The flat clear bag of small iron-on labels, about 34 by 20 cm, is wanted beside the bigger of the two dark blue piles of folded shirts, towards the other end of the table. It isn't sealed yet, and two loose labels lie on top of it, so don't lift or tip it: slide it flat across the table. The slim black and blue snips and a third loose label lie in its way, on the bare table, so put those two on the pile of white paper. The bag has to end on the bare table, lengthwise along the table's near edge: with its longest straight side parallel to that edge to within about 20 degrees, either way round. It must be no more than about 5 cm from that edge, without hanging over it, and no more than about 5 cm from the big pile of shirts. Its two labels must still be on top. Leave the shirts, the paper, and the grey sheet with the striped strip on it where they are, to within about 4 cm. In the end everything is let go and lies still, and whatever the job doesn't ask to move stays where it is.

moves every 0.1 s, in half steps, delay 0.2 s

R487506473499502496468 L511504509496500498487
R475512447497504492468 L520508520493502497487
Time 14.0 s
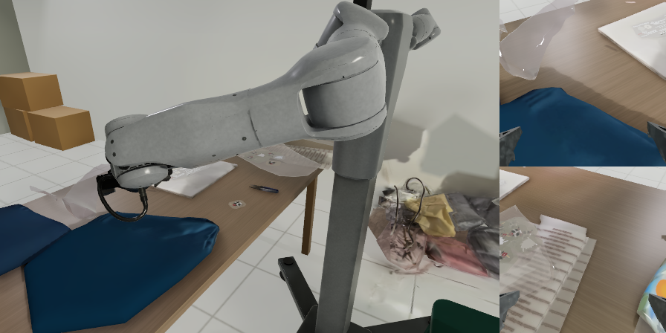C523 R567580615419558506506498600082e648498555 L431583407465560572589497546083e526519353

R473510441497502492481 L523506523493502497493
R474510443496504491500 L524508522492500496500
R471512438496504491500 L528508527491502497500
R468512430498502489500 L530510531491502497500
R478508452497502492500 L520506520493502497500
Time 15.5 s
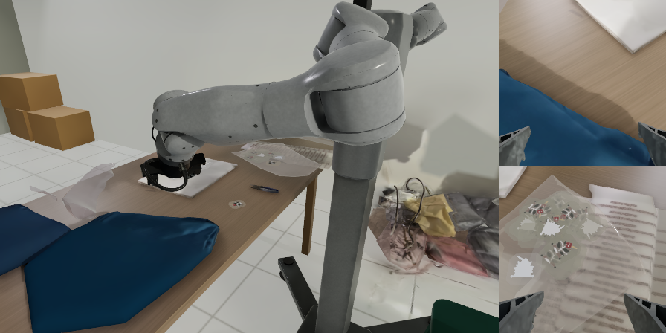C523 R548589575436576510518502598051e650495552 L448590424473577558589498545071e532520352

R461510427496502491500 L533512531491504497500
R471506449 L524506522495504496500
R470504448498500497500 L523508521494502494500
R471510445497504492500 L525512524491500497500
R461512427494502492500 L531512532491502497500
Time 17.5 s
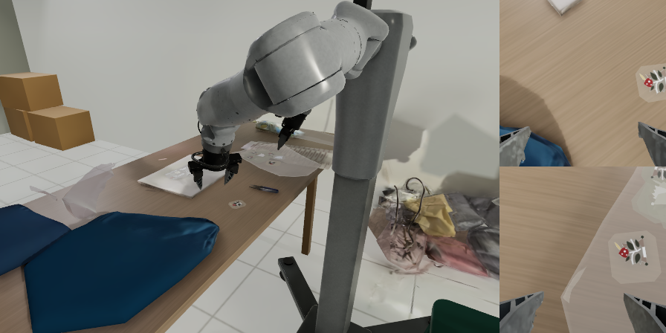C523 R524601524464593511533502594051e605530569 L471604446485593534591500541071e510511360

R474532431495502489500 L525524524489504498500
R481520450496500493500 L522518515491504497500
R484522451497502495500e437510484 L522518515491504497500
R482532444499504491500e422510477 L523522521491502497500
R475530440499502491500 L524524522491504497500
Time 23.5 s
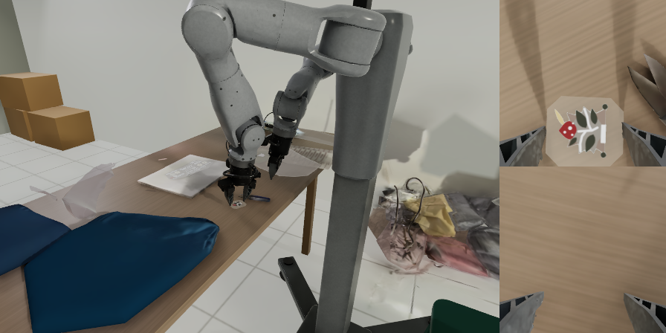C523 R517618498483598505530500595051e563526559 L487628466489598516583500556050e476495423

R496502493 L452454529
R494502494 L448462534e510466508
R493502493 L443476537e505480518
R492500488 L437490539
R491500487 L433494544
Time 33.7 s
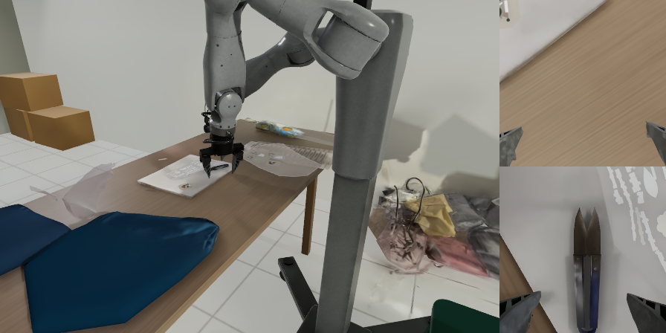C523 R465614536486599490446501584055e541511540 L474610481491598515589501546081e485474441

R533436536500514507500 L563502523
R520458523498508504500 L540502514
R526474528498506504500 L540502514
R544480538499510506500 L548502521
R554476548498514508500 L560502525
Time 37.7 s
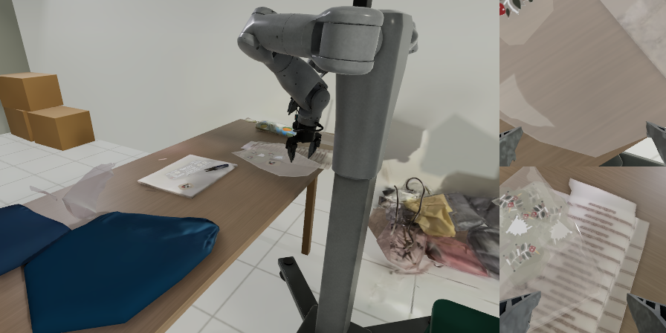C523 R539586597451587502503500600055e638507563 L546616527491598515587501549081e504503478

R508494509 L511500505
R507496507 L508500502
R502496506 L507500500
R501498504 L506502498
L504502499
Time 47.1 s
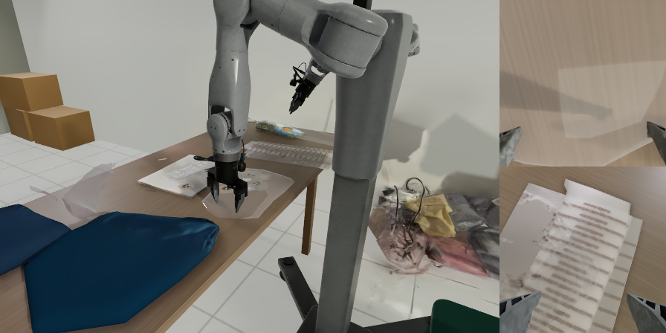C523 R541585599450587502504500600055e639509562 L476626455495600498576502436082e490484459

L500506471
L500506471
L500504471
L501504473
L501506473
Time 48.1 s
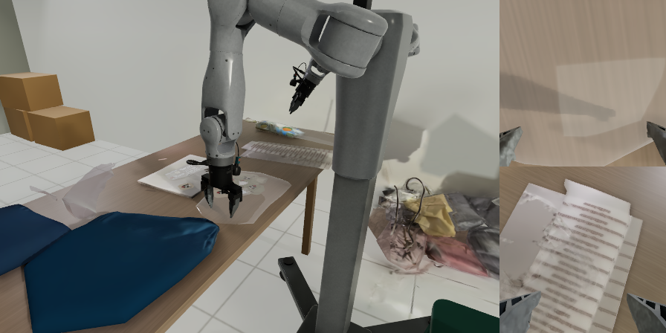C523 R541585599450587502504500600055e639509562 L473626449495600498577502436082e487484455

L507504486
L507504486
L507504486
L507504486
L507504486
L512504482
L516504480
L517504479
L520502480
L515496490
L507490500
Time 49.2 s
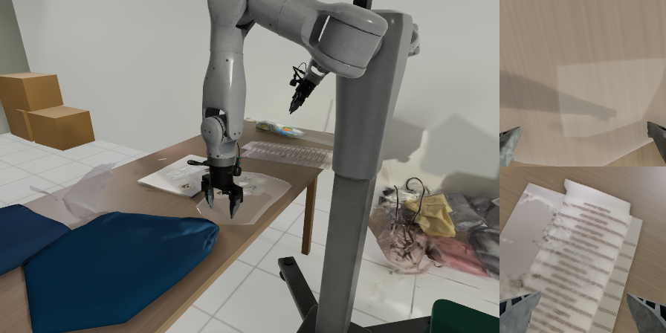C523 R541585599450587502504500600055e639509562 L474626448495600497577502436083e488483455

L502468503
L499448506
L497418502508494497500e515422454
L493398497514488493500e517404429
L478396481521478491500
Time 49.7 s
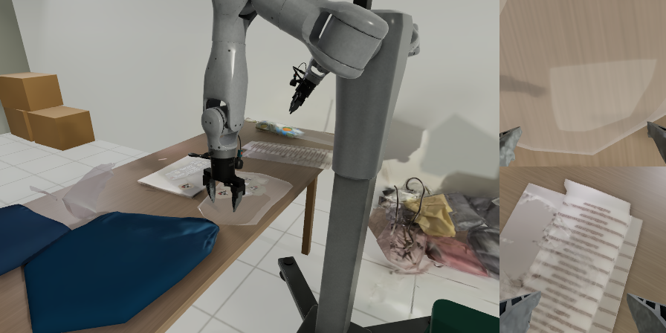C523 R541585599450587502504500600055e639509562 L476618448497600496577500436083e490477452

L466402467524474489500
L452418445524472489500
L440430434524474489500
L437440427524472489500e501486382
L434442426524472489500e504498382
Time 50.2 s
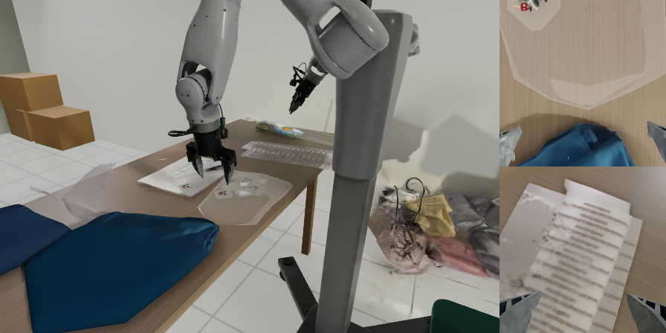C523 R541585599450587502504500600055e639509562 L470595440508598516588501452083e493459431

L460466457516484495500
L481490486504494502500
hold
hold
hold
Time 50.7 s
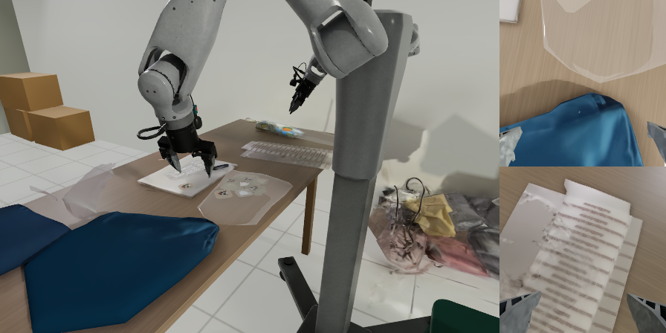C523 R541585599450587502504500600055e639509562 L460586429510595529594500466083e494458413

hold
hold
hold
hold
hold
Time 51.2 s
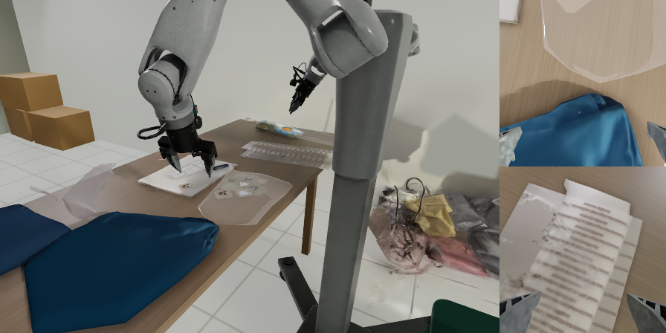C523 R541585599450587502504500600055e639509562 L460586429510595529594500466083e494458413

hold
hold
hold
hold
hold
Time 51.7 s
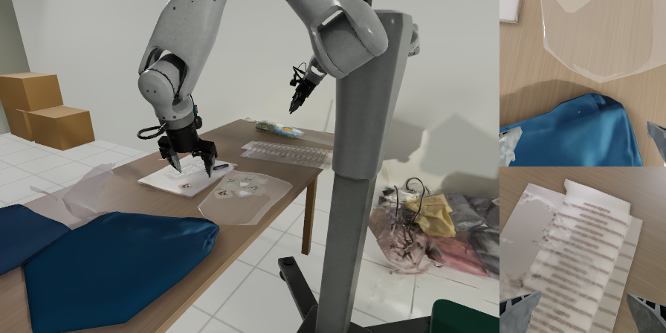C523 R541585599450587502504500600055e639509562 L460586429510595529594500466083e494457413

hold
hold
hold
hold
hold
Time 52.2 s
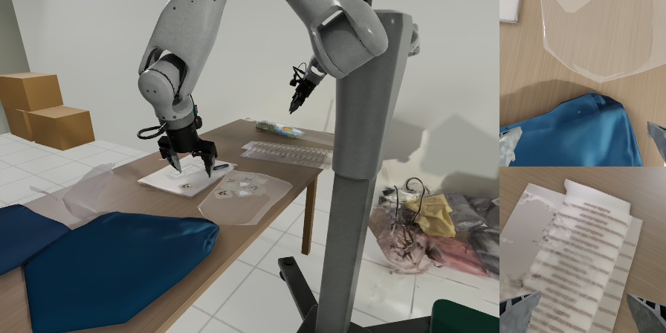C523 R541585599450587502504500600055e639509562 L460586429510595529594500466083e494457413

done
